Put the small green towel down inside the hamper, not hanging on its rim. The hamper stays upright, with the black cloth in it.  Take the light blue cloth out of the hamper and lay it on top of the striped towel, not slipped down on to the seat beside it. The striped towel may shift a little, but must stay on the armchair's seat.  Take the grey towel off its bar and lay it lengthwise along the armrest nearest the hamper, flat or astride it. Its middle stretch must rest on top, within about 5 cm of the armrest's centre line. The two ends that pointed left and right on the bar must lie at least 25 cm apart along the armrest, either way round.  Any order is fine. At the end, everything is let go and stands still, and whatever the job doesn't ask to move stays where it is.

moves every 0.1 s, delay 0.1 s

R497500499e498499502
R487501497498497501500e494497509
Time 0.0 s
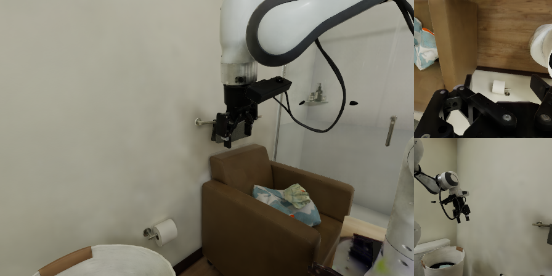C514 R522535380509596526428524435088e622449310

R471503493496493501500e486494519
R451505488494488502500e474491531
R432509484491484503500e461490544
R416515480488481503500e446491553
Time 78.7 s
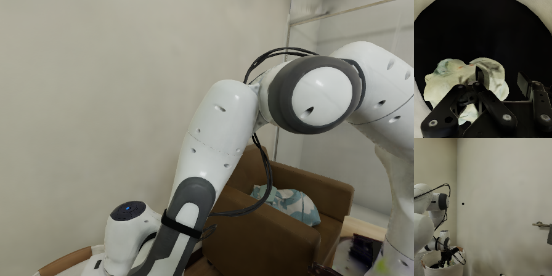C514 R447645335486599501581512443056e536497331

R515430501500500500532
R525416501500500499532
R527434501500500498529
R534434502500500497520
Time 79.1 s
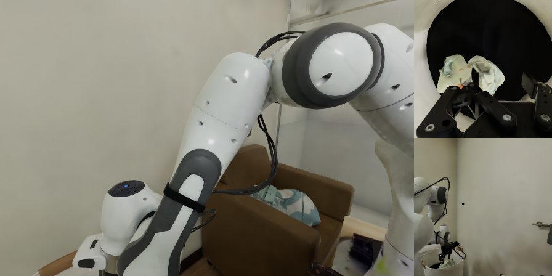C514 R446627336484599501581514443077e541487331

R539435504500500497511
R541429506
R543422507
R537441505
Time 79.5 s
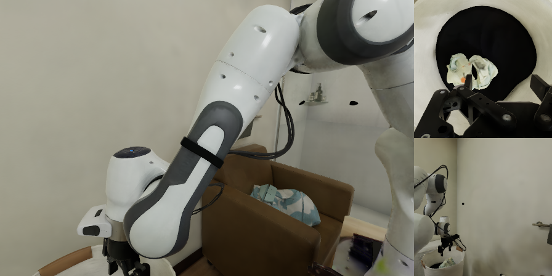C514 R453606337485599502581513443088e552472331

R530462503
R524484501
R518498500
R513502500
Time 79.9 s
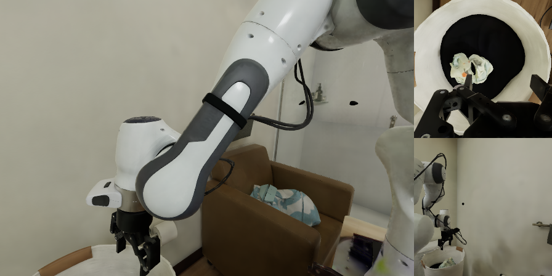C514 R457599338485599501581513443088e559465331

R510501500
R506499501
R504497501
R502496500
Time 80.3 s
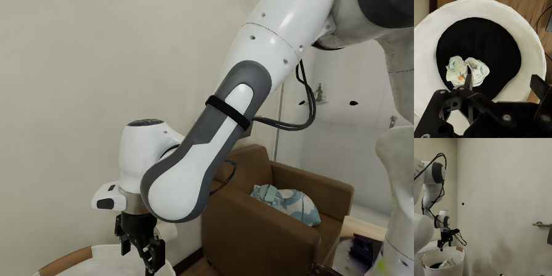C514 R460600338487599501581512443088e559464331

R500497499
R499498499
hold
R499501499
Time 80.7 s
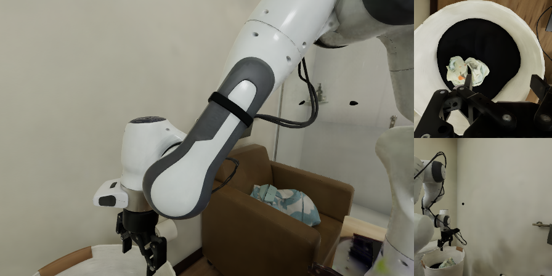C514 R460599338486599501581512443088e560464332

R499502499
R499501499
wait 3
R498501501
hold
R493499511499504502500e498502503
R478494544498517507500e494505512
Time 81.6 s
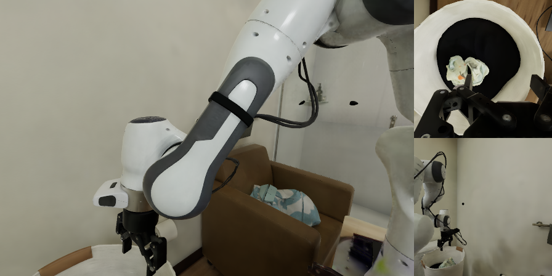C514 R459598339485599501580513442088e560464334

R461485596496535515500e490511524
R451474662495556523500e486517539
R461480637496546518500e486517532
R471472680497556523500e484523541
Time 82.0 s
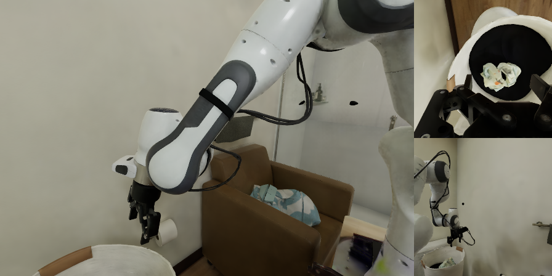C514 R451591373470595507550522416088e560465340

R479483620497540517500e485520526
R495468674499555525500e486525538
R498477626499541518500e488521527
R530460687501556527500e491526542
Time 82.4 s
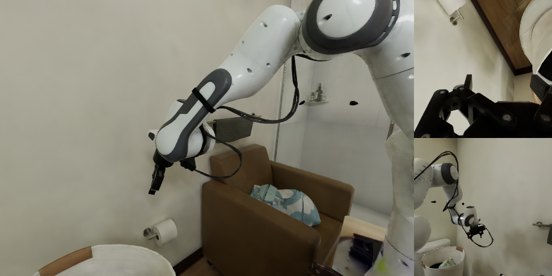C514 R450582419457587524500527404088e559469351

R524471636501541520500e492522531
R563454685505555528500e497527544
R546467630504540521500e495523531
R587452663508550528500e500528541
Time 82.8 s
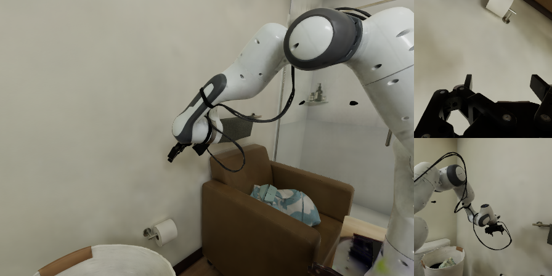C514 R468570469456575550448524418088e560473362

R560466612506535520500e498523529
R596453633510543525500e503527537
R565467590508530518500e500522526
R591459599511535521500e504525531
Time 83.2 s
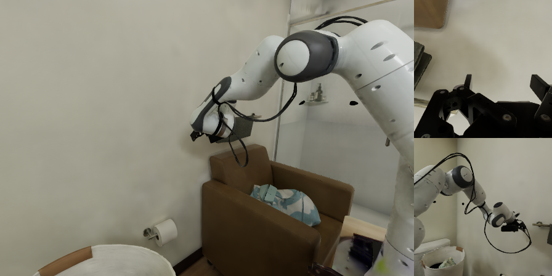C514 R497557506467561572416514448088e563477372

R595458590512534521500e505524530
R581463574511529518500e504523526
R547477547508517512500e500519518
R511489523505508507500
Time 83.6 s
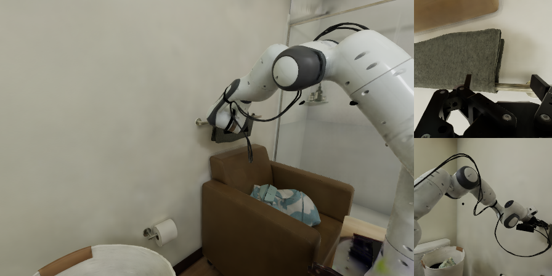C514 R526546529482550585403504477088e566480379

R488496508503502505500
R480498502502500504500
R482498502501500503500
R485498503
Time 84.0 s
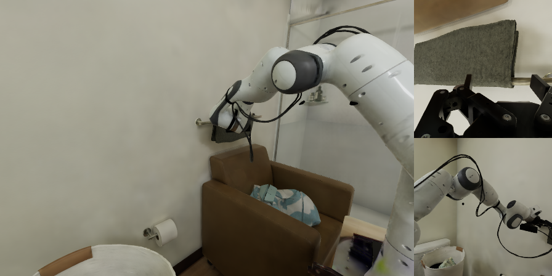C514 R526545530482548586402501479088e566482380

R488499503
R492500502
R497501502
hold
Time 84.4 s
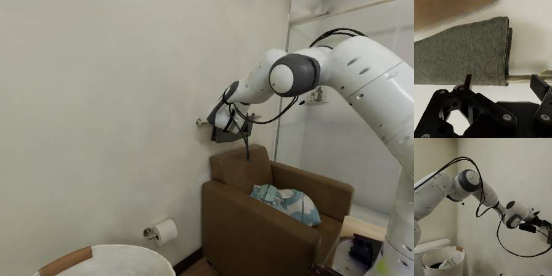C514 R523545530482547587402500479088e565483380

R502500501
hold
hold
R500500498
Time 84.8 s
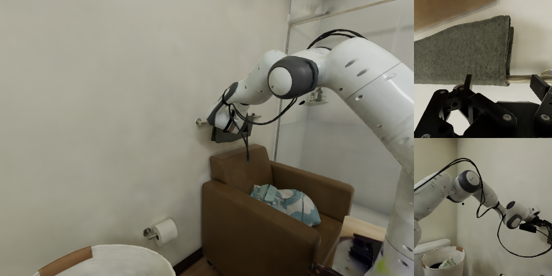C514 R523545531482547587402500480088e564484380

R500500498
R500500498
R500500498
R500500498
R500499498
R492506509504504501460
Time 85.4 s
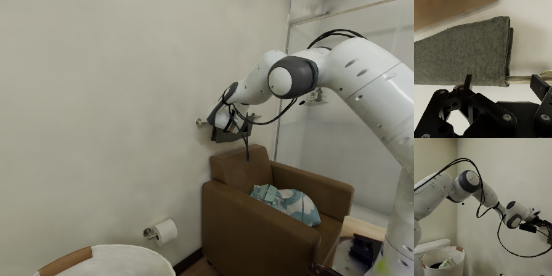C514 R523545531482547586402500480086e562486380

R486511517507507501460
R482514521508507501460
R478516525509506499470
R480517527509504499480
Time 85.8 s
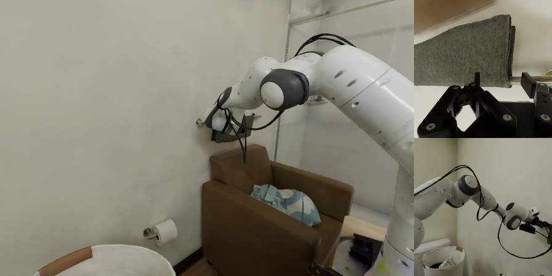C514 R521548533487544589401498486055e557493379

R485513529508503499489
R489510524507502499500
R493508522505501499500
R494507519504500499500
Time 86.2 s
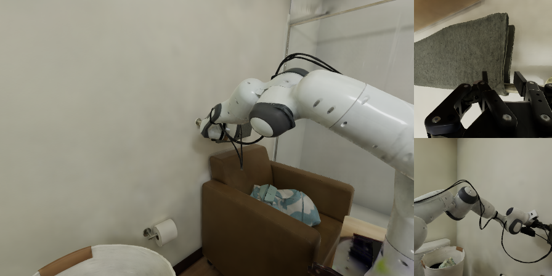C514 R518551539490540591401500490044e551506379

R495506517
R496506517
R498506517
R499507517
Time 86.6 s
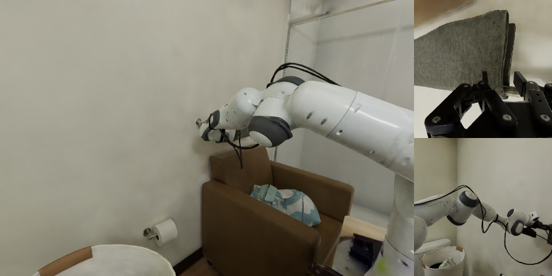C514 R516552542490539592401500490044e550512381

R500507516
R501507513
R501506511
R501505509
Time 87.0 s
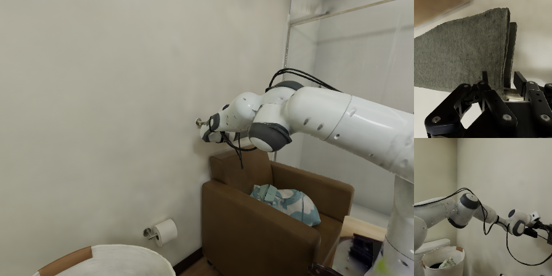C514 R516552544490539592401500490044e550514382

R501504508
R502504507
R502504507
R502504506
